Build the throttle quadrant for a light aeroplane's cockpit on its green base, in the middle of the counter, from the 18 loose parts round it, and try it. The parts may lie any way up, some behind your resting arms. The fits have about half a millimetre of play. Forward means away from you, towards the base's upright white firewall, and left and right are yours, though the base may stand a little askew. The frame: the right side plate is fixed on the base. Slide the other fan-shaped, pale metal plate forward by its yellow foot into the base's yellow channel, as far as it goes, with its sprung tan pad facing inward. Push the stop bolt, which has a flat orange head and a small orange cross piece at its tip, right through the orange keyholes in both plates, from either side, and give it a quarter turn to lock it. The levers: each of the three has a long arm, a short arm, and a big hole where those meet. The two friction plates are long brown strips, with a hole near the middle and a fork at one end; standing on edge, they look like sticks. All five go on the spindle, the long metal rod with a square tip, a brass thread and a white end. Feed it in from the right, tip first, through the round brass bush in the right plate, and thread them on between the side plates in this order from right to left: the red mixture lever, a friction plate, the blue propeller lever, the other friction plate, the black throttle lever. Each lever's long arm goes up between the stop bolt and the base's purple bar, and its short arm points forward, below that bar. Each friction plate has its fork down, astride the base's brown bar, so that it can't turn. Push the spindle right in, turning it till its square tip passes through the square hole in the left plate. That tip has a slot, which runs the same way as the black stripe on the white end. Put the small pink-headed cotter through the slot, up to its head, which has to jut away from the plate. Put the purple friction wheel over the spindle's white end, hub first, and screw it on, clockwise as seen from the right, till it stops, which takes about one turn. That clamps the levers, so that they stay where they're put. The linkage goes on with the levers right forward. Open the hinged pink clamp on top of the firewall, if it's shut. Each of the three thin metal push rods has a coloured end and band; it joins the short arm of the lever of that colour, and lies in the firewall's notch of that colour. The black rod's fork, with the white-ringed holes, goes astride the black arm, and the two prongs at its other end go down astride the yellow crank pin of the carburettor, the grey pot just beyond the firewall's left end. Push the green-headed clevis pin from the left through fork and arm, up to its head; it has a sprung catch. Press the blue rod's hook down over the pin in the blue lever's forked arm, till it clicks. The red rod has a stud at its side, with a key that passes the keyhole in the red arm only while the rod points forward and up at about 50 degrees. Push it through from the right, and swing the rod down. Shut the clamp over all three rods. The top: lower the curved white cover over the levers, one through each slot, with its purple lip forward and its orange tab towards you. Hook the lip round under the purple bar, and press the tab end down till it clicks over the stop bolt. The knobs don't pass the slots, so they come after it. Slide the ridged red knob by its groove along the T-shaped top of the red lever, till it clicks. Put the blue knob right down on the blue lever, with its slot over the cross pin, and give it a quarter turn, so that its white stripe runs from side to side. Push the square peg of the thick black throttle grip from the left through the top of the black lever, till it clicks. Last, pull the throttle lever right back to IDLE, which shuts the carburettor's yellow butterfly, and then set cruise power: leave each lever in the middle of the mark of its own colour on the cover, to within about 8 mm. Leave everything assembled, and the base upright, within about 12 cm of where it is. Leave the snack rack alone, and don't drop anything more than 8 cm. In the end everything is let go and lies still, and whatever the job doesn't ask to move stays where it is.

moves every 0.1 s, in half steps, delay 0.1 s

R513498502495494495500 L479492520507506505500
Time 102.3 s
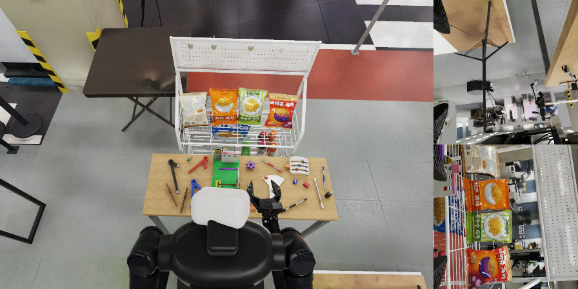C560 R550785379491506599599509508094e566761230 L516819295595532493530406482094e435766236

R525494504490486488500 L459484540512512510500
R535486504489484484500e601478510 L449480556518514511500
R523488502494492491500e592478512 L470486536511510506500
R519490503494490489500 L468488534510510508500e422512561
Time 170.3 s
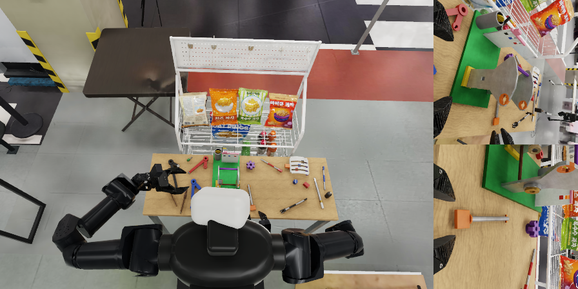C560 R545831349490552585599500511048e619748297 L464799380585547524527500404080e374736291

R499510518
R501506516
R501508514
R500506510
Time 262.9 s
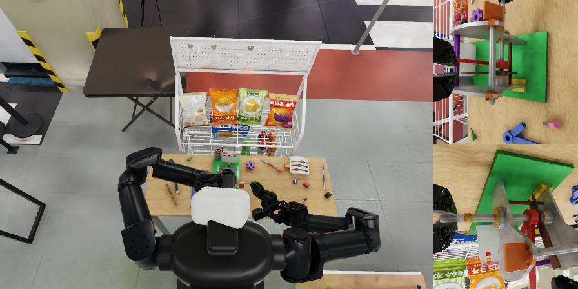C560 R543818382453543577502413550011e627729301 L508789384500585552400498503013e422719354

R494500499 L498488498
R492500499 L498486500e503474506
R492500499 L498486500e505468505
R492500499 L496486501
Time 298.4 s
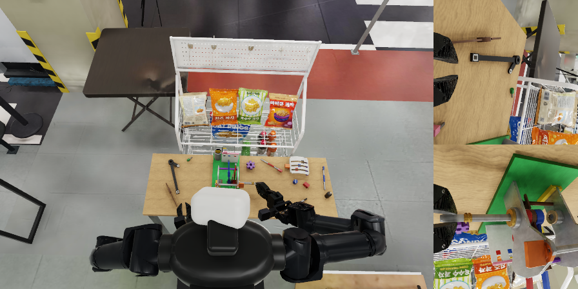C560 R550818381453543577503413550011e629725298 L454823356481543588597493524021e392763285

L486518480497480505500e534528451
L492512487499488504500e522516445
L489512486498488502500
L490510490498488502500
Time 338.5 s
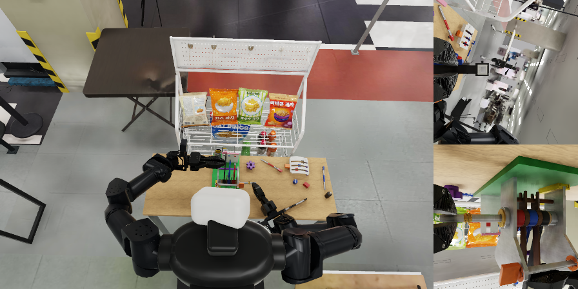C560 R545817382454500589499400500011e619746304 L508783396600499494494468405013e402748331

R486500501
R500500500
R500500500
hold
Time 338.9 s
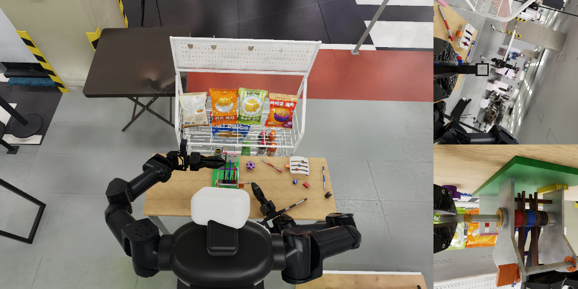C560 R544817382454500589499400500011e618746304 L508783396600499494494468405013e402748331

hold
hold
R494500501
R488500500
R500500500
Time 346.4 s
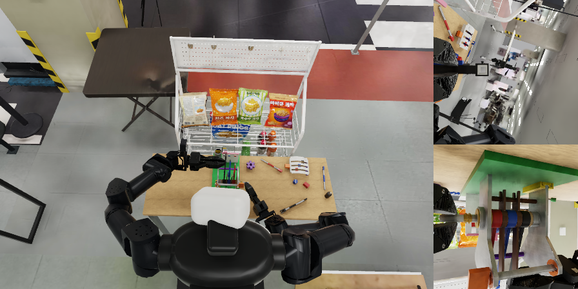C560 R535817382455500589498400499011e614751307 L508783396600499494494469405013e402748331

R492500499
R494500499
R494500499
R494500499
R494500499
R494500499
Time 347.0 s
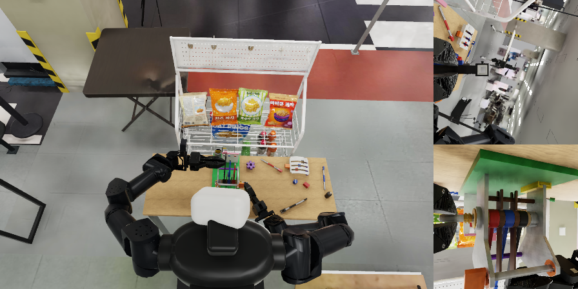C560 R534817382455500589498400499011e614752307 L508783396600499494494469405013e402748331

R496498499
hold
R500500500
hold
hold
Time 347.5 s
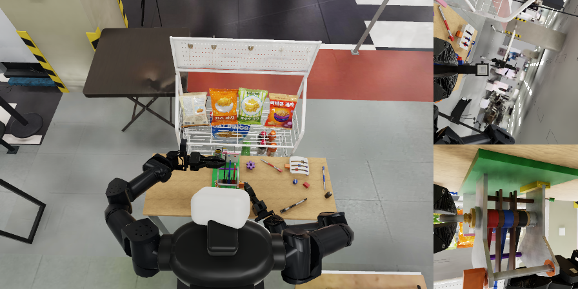C560 R534817382455500589498400499011e614752307 L508783396600499494494469405013e402748331

hold
R500500500500500500514 L500500500500500500514
R500500500500500500514 L500500500500500500510
R500500500500500500512 L500500498500500500508
R500500500500500500506 L500504498
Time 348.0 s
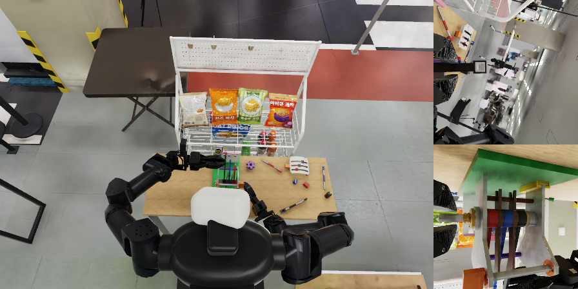C560 R534818382455500589498400500022e614752307 L508783396600499494494469405021e402748331

L500506498
L498506500
L500506498
L500506498
R497500474 L476494500
R494500446 L449482501
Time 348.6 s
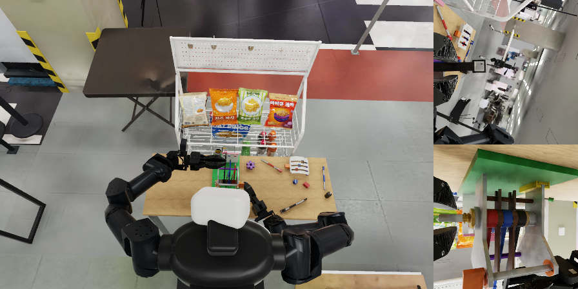C560 R534817382455500589498400499024e614751307 L508782396600499494494469405021e402748331

R495502442492500503500 L445480502495498497500
R504498455487500506500 L458484495492496491500
R514492479479498510507 L475496486483496485500
R521490492470496516507 L483502483478494478500
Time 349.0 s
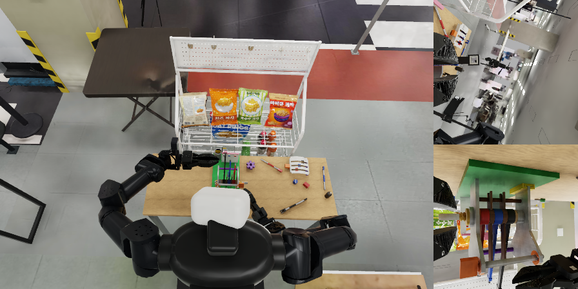C560 R533817372454505589502400506025e617749303 L499777396600493496494466406021e397746328

R525480505471496518510 L490508481475492474500
R523478506471496518507 L492510481473492474500
R526478509469496518510 L492508481475494474500
R524478510469496518507 L492504479475494474500
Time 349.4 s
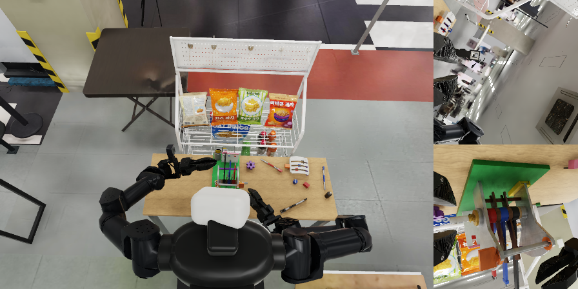C560 R538815371450520584513406530035e625736300 L496777393597474504491451413021e397752323

R527476511471496518510 L492508481475492474500
R526478509471496518507 L492506479475492472500e509538460
R528478511471496518509 L494506481473494473500e511536459
R529480513471498518507 L493506483475494472500
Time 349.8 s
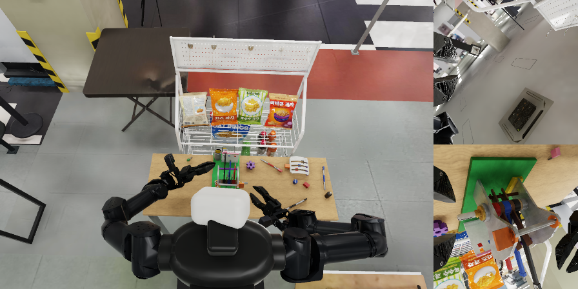C560 R543812372443532575524419553045e630724295 L495777389589457516484439422021e399758316

R531480515472498515510 L494504489475492472500
R531482513472496515507 L496506491475492472500
R533482512471496518509 L495506493475494472500
R533482512471498518507 L495506497475494474500
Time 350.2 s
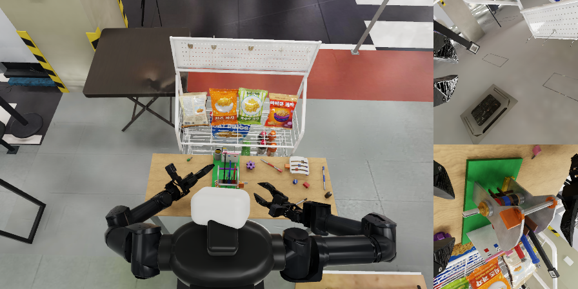C560 R547808372435541564532438572055e631718292 L494776388577444530475430433021e401764310

R533482512470498516510 L496504499475494474500
R533482512470496516507 L496504499475494472500
R533482514470496516510 L496504499475492472500
R535482512470498516507 L496504501475492472500
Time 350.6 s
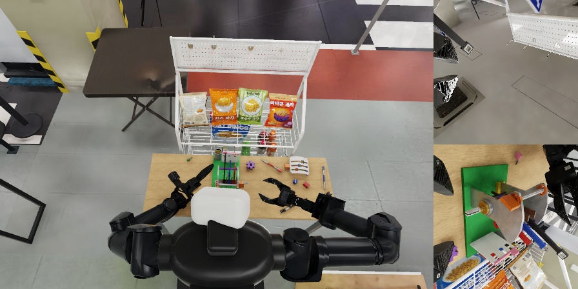C560 R552805373427546551536462585064e632715291 L492776389563436545463425444021e404768306

R533482512472498515510 L496506501475494472500
R532484510470498516507 L498506500475494472500
R531484513470496516509 L497504496475494472500
R529484513470496516507 L497504494475494472500e518520456
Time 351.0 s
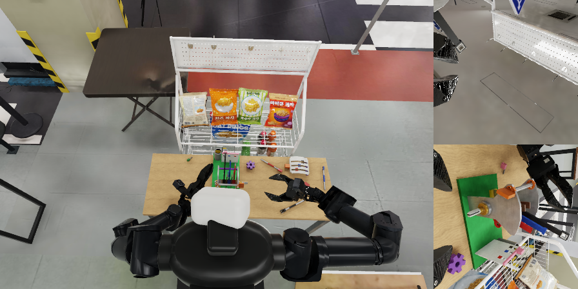C560 R558801374420547537536488593074e632715291 L491776390546434560451425456021e408772300

R521492512485500507505 L496506491475494472500e518520454
R510498508 L494506489475492472500
L495504485475492474505
L497502482475494472505
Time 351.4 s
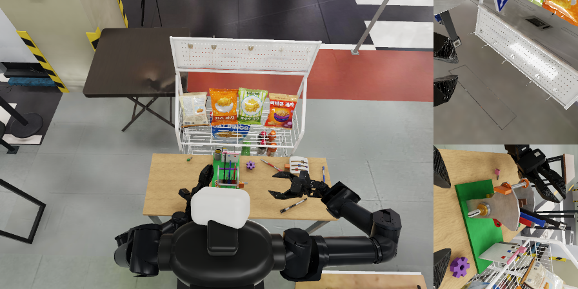C560 R560800375417546532535499594080e632715293 L490776388527440575437430467022e412775291

R505500503 L496504480475494472500
R505500503 L496504480476492472500
L496504480476492472500
L496504480475494472500
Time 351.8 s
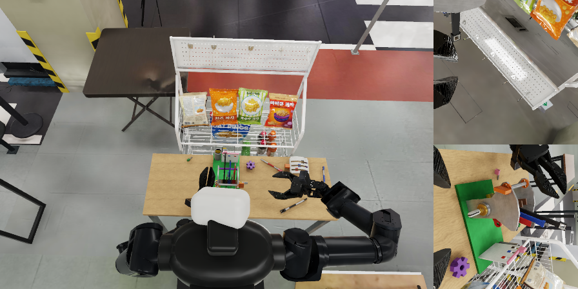C560 R560800375417546532535499594080e632715293 L489776385511450586425440474026e415777283

L496508478475494472500
L496510476476492472500e526506444
L495524472475492472500e530504442
L492536469475492472500
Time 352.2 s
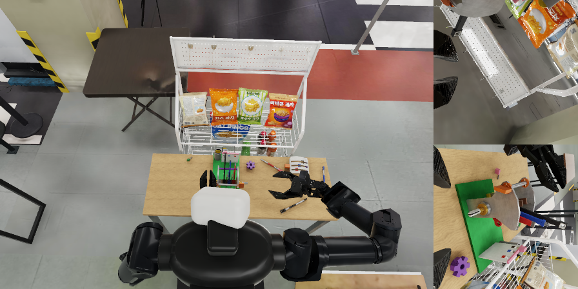C560 R561800375417546532536499593080e632715293 L488778382498463593416450479026e418778275

L493550463475494472500
L494556458476494472500
L494562458477492476500
L495566460480494477500e525494451
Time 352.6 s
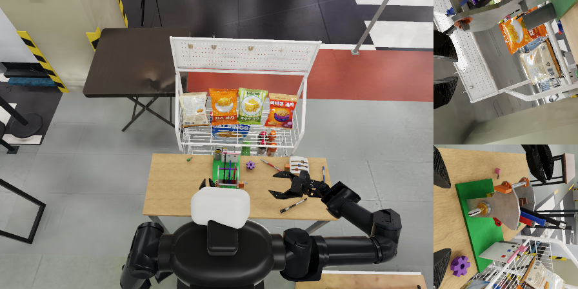C560 R561800375417546532536499593080e632715293 L486788375488482598408465482026e423778266

L496554466485496483500e522492455
L493558465483494483500
L495562462480494479500
L498554466483496483500
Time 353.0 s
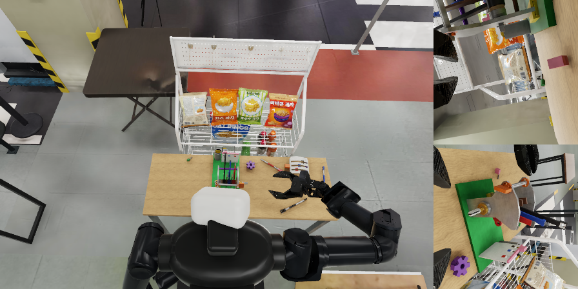C560 R561800375417546532536499593080e632715293 L485801367481499598404478482026e427777257

L496554466485496483500e521488460
L493560463482494481500e526486453
L493558463483494485500
L495554464485496483500
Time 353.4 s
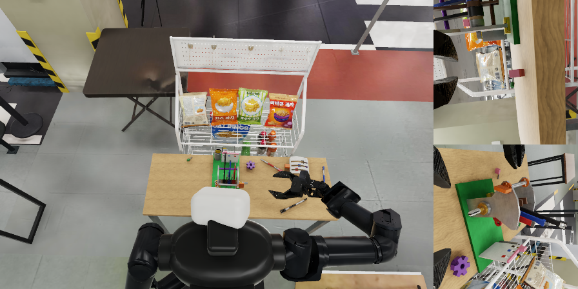C560 R561800375417546532536499593080e632715293 L484810362479511597403488480026e430775251

L495554464482496481500
L498550466485496484500e524484463
L498530480492498491500e528486466
L497530484493498495500
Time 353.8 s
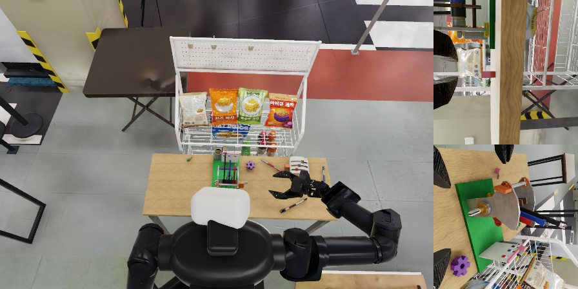C560 R561800375417546532536499593080e632715293 L483820356478523595402497478026e433773246

L496528489
L500526490497498496500
L501522492e517496491
L501516496498500498500e516494489
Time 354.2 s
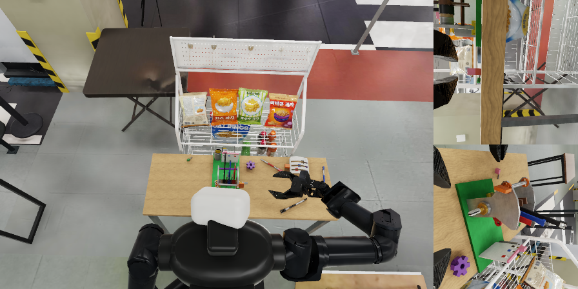C560 R561800375417546532536499593080e632715293 L483825354478526594403499477026e435772244

L499518492
L499516492498500498500
L501516492497500496500
L501514494
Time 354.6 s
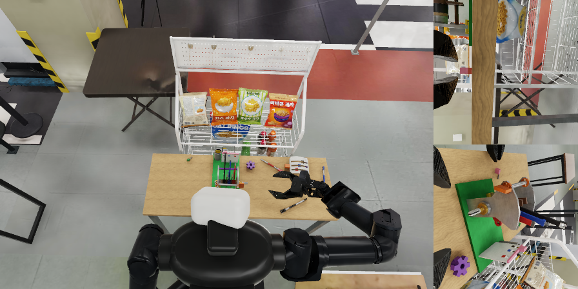C560 R561800375417546532536499593080e632715293 L483828353478528593403500477026e437772243

L501508496
Le509496492
Le509496492
L501502496
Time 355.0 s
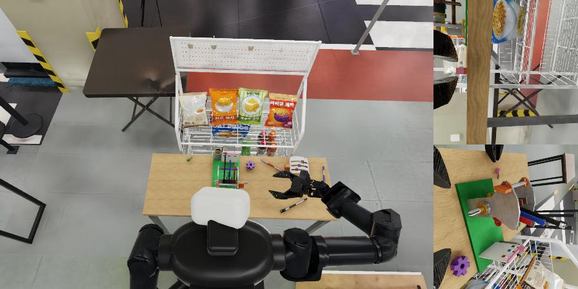C560 R561800375417546532536499593080e632715293 L483829353478529593403501477026e438772243

hold
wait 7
L497504515
L493508526
L489506528
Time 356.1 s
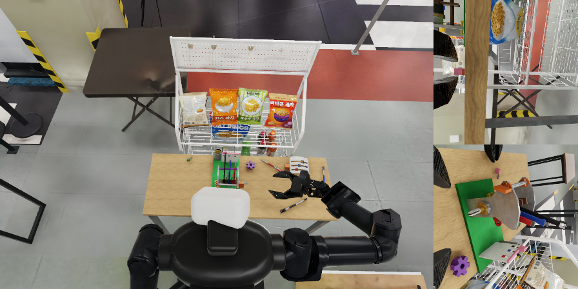C560 R561800375417546532536499593080e632715293 L483830354478529593403501477026e439772243

L492504524
L493504520
L493504518e513502502
L495504517e514500499
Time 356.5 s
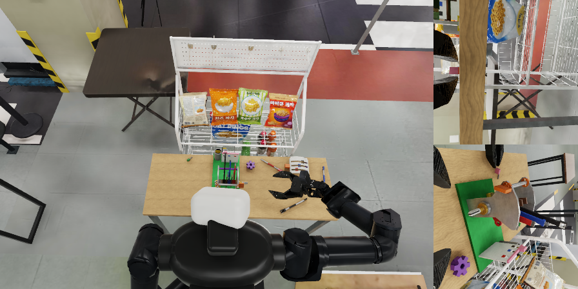C560 R561800375417546532536499593080e632715293 L481831359478529593403501477026e439773245

L494504509
L494504509
L494504513
L496502513
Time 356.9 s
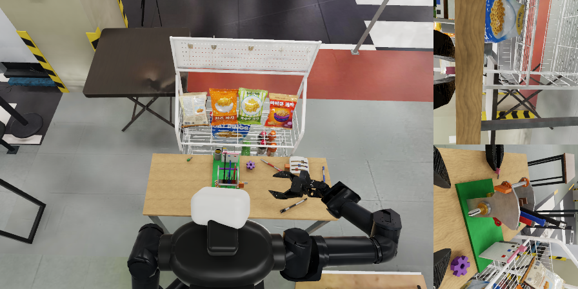C560 R561800375417546532536499593080e632715293 L481832361478529593403501477026e441773245

L497502507
L498502502
L498500502500498500474
L499498504500498500474
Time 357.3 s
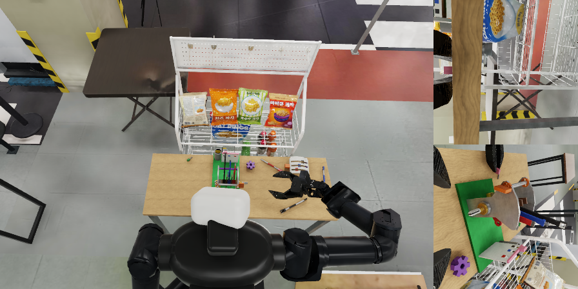C560 R561800375417546532536499593080e632715293 L481832361478529593403501477018e441774246

L497498505500500500482
L496500503500500500490
L496500503500500500490
L496500503500500500490
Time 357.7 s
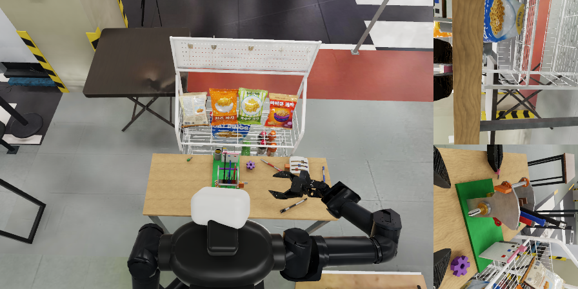C560 R561800375417546532536499593080e632715293 L481832362478529593403501477011e441774246

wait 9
L500478500
L500454500
L502444498
L503446495
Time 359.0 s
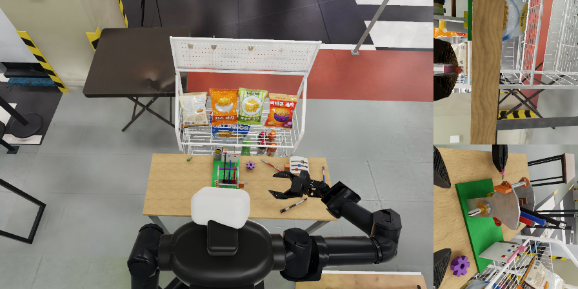C560 R561800375417546532536499593080e632715293 L480826363478529593403500477011e440773244

L501468496
L501490496e508494488
L501502496e509496492
L499502496
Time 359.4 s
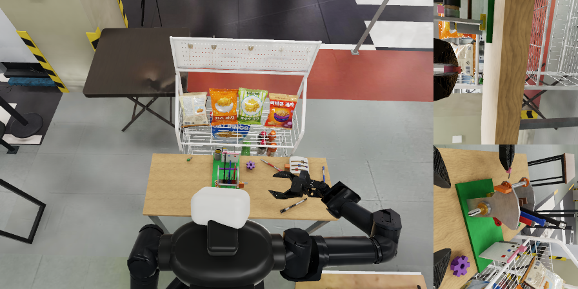C560 R561800375417546532536499593080e632715293 L480820362478529593403501477011e439771242

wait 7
L500498500e502500500
L499492504502500502490e500500500
L498484509507502505490e498502502
L495476515510504508490e494502503
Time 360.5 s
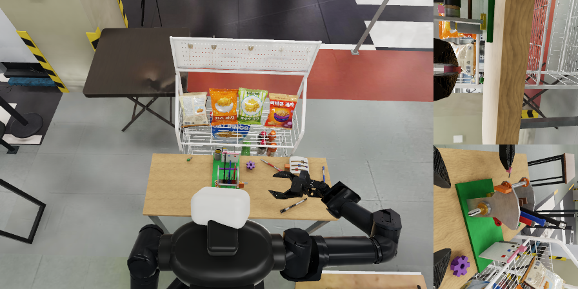C560 R561800375417546532536499593080e632715293 L480820362478528594403500477011e439771241

L491470520512504510490e491502506
L490460522515506514490e489504506
L490452524517508517490e487502506
L491446526520508519490e485504509
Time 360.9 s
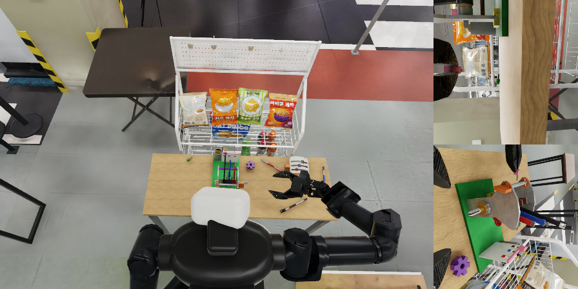C560 R561800375417546532536499593080e632715293 L479813366480517596402493481011e438771242

L491438528522508520490e483504509
L495432527524510522490e483504509
L499428527525512526490e481504510
L500424524526512530490e478504512
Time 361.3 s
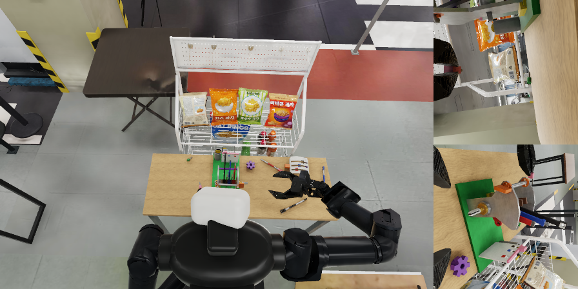C560 R561800375417546532536499593080e632715293 L478800371486498599403480486011e434772243

L504420520528512531490e478504512
L509420517531514533490e478504514
L516420511531514535490e476504515
L521420506532514539490e474504515
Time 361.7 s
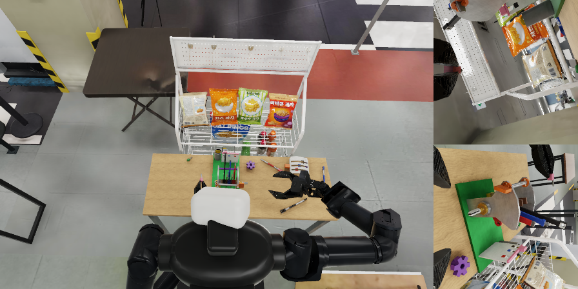C560 R561800375417546532536499593080e632715293 L480784374499476597409460489011e430772246

L527422501532514541490e473502517
L530428498533514545490e473502517
L537436493535514546490e473502517
L538444487535514548490e471500520
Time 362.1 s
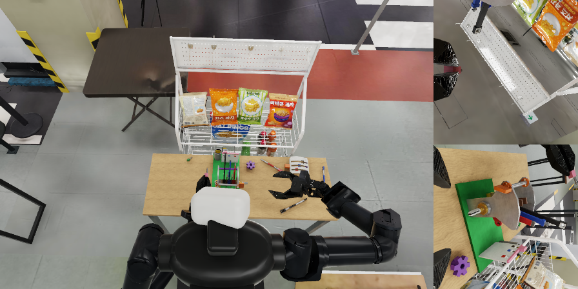C560 R561800375417546532536499593080e632715293 L486769373520456588425436485011e424772249

L542454484534514551490e469498518
L543464482534512553490e469498520
L543476482535512557490e469498520
L541490482535510559490e467496520
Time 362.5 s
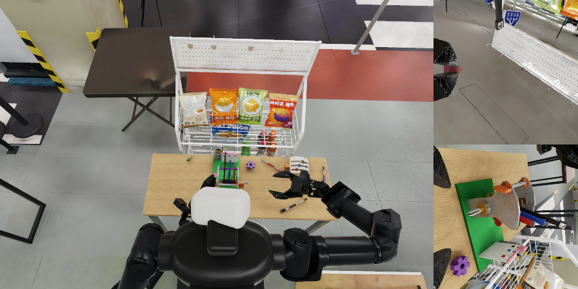C560 R561800375417546532536499593080e632715293 L496762369547450572452417473011e418772252

L536502483535508559490e468496522
L530514486536506561490e468494522
L523522494536504563490e468494522
L514530499536504563490e470492524
